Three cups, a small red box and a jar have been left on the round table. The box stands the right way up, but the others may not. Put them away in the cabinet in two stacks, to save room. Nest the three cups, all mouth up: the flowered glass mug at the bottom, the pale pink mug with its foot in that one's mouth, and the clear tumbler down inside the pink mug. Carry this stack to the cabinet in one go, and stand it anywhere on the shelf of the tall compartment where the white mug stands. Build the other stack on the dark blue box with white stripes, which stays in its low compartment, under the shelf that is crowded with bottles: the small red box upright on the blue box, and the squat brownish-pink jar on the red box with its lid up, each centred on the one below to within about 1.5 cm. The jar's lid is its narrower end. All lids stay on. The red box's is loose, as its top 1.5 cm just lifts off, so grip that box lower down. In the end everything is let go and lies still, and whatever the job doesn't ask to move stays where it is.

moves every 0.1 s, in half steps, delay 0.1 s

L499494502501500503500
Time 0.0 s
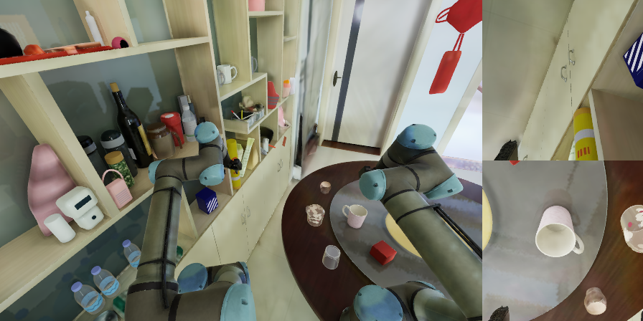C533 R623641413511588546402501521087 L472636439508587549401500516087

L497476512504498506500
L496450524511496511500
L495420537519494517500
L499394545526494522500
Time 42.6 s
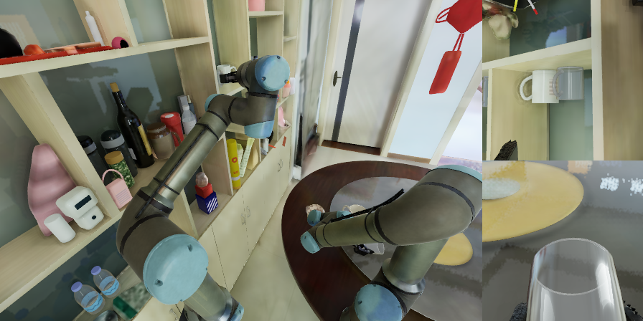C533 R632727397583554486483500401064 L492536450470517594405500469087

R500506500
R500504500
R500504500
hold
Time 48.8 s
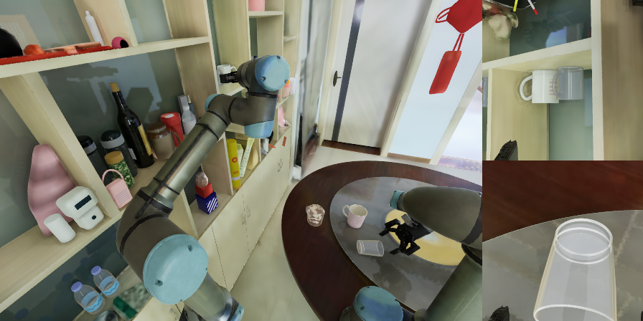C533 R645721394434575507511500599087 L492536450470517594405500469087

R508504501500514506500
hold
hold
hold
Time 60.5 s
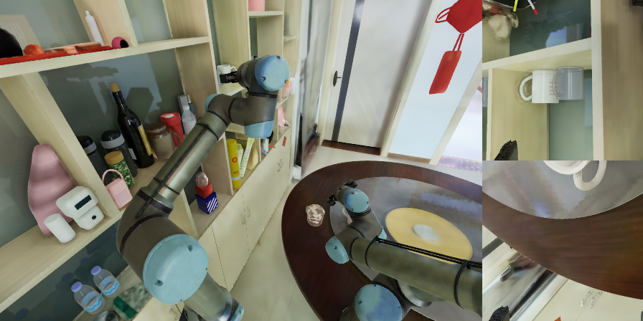C533 R601675441520558579425561474087 L492536450470517594405500469087

R444456514501476468500
R466472509500484478500
R485488505501494492500
hold
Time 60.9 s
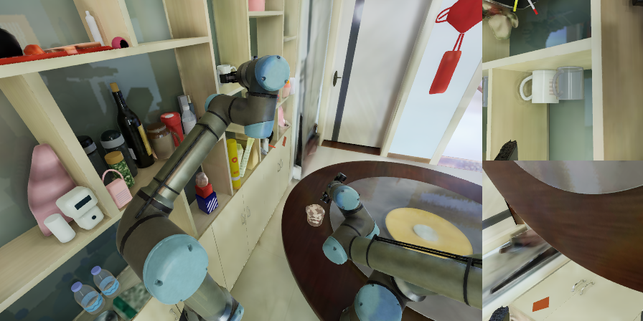C533 R593669443519554582440573466087 L492536450470517594405500469087

hold
hold
hold
R497510501496498494500
R489534506491494481500
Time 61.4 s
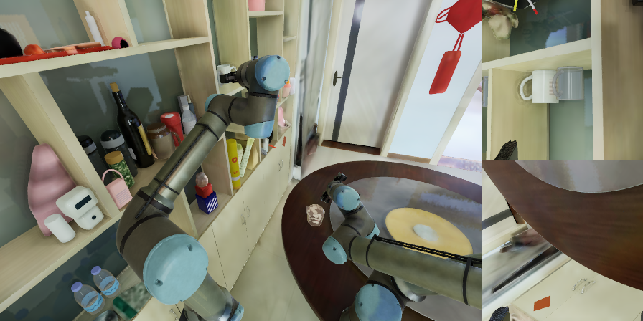C533 R593669443519554582440573466087 L492536450470517594405500469087

R475566513483486463500
R464600518476478444500
R458622517468472426500
R456640512463466413500
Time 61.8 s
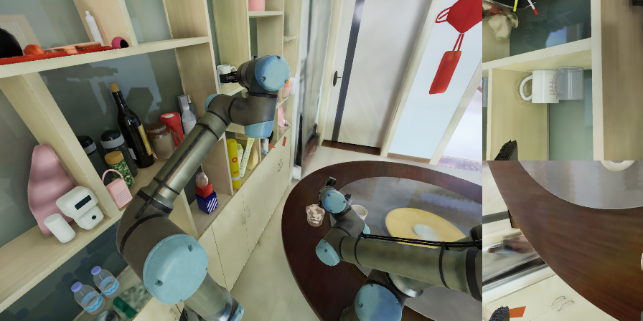C533 R589682446526557578464580453087 L492536450470517594405500469087

R459646505460460405500
R466646494459456401500
R471636486458452398500
R477624482460452399500
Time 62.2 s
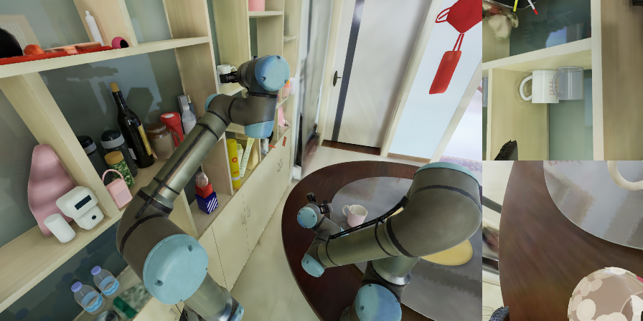C533 R581712446544554572535563431087 L492536450470517594405500469087

R483606480461456406500
R490588478468460415500
R493568480474466428500
R497550486480474444500
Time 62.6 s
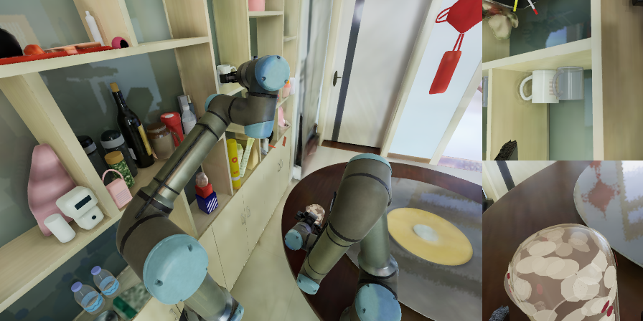C533 R579728442552545573573521435087 L492536450470517594405500469087

R497528492489484465500
R500512496494492484500
hold
hold
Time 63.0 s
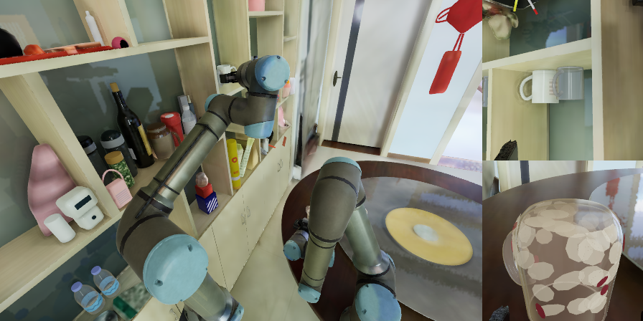C533 R578733441553539575582500443087 L492536450470517594405500469087

hold
hold
R502500510
R505502519
R509508525
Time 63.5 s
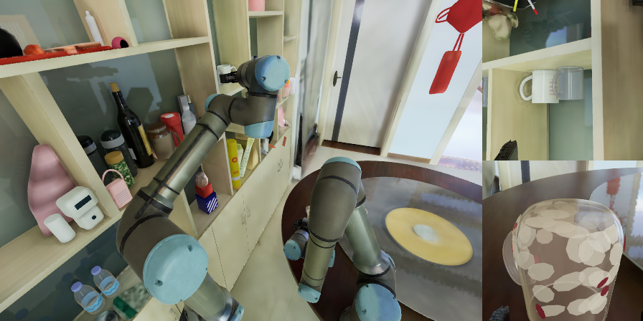C533 R579733442553540575582500443087 L492536450470517594405500469087

R513512527
R515514526
R517512527
R518512525
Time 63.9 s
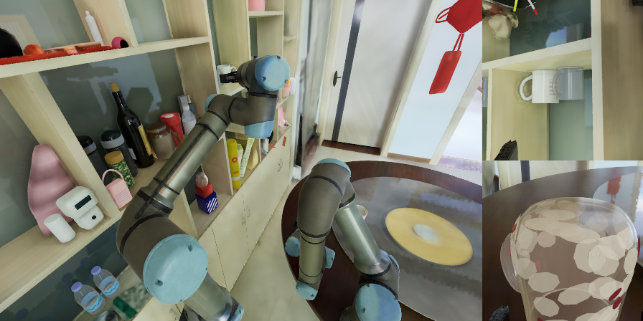C533 R581735447553540575582500443087 L492536450470517594405500469087

R516512524
R517514522
R516514524
R512510518
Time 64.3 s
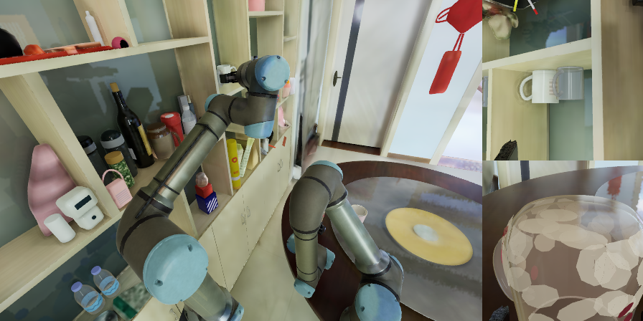C533 R585737451553539575582500443087 L492536450470517594405500469087

R509508515
R509508515
R511510515
R507508514
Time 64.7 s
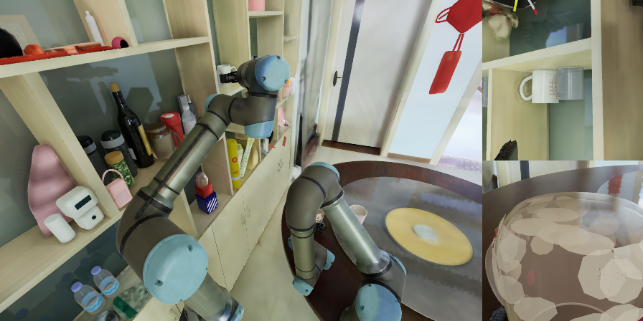C533 R587739454553539575582500443087 L492536450470517594405500469087

R504506506
R501504503
R500502500500500500460
R500500500500500500460
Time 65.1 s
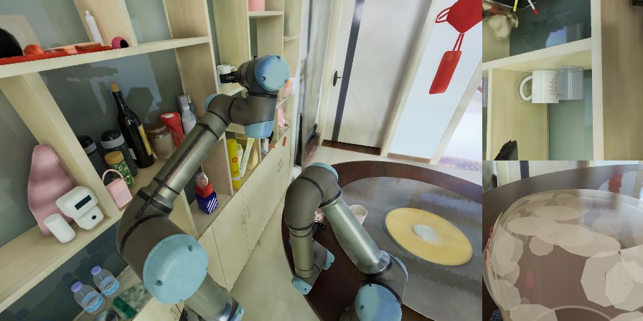C533 R587739455553539575582500443087 L492536450470517594405500469087

R500500500500500500460
R500500500500500500460
R500492500500500500460
R500482500500500500460
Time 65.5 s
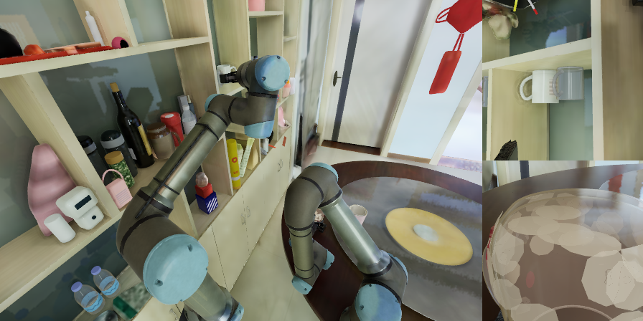C533 R587739455553540575582500443080 L492536450470517594405500469087

R500466500
R500454500
R494462498495504507490
R492476494489506515490
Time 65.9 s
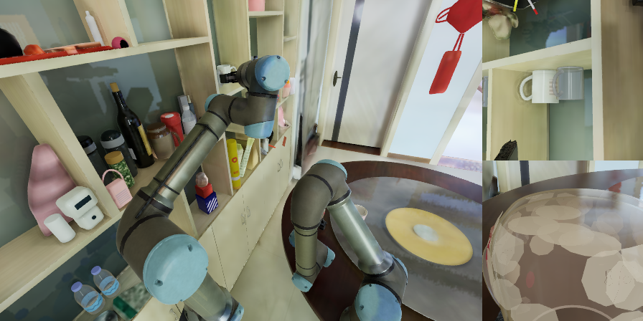C533 R587732455553541575582500442080 L492536450470517594405500469087

R487486490483510525490
R485482489479512530490
R481480488475514533490
R481480488475512533490
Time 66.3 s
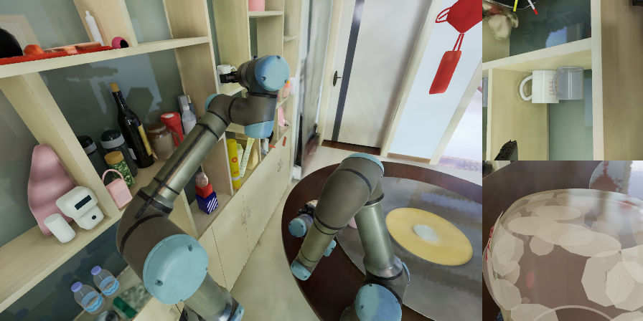C533 R584730452549559564577506436080 L492536450470517594405500469087

R481480488475512533490
R483480489475512533490
R483478489475514533490
R481480488478512532490
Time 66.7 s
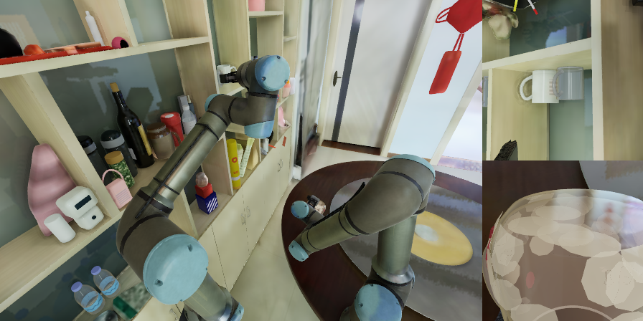C533 R582727450541576551571509430080 L492536450470517594405500469087

R480478490478512532490
R481480488476512531490
R481478488475514533490
R481478488475512533490
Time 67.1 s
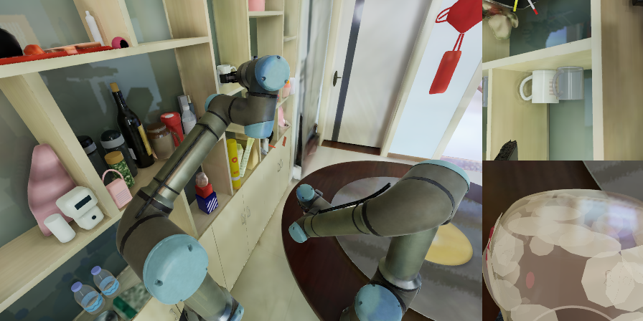C533 R578723447525591533561512422080 L492536450470517594405500469087

R480478490475512533490
R481478488475512533490
R481478488476514531490
R481478488476512531490
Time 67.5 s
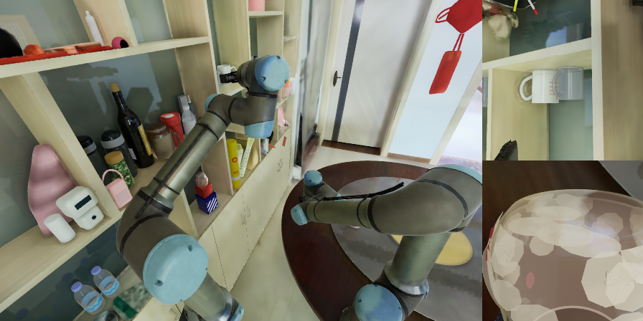C533 R574720445507598517552511415080 L492536450470517594405500469087

R480478490476512531490
R481480488475512533490
R485482489480510526490
R488486493484508522490
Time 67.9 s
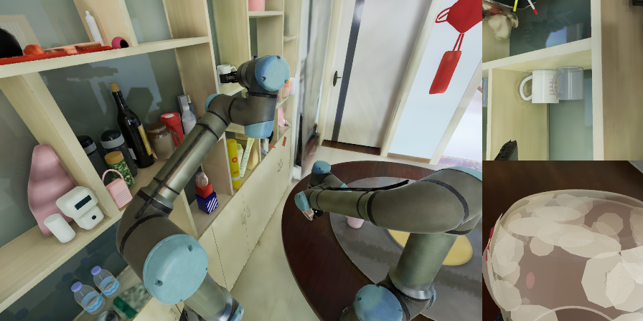C533 R571716442488599502544507410080 L492536450470517594405500469087

R494492498492504510490
R498496499
hold
hold
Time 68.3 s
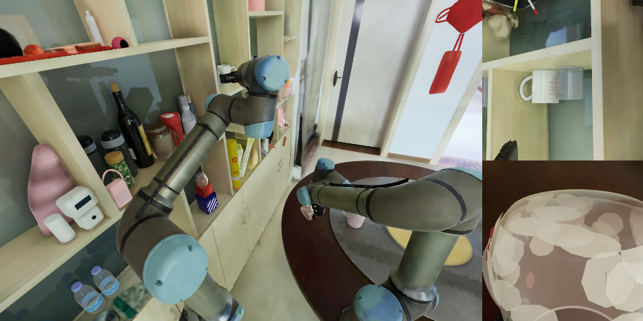C533 R570715442484599499542506409080 L492536450470517594405500469087

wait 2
R494524498495502507490
R485572494484508522490
R479614487475512535490
R485604485475512533490
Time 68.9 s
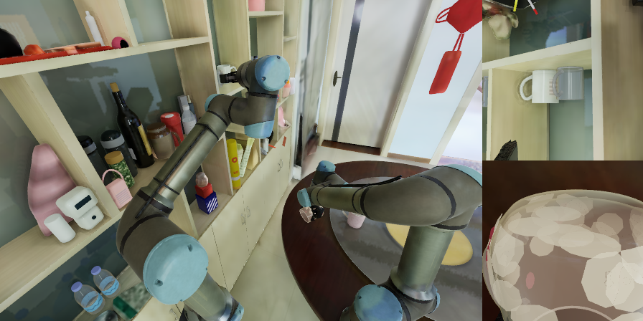C533 R568726441472596492538503407080 L492536450470517594405500469087

R493554491486506518490
R499516497496502505490
hold
hold
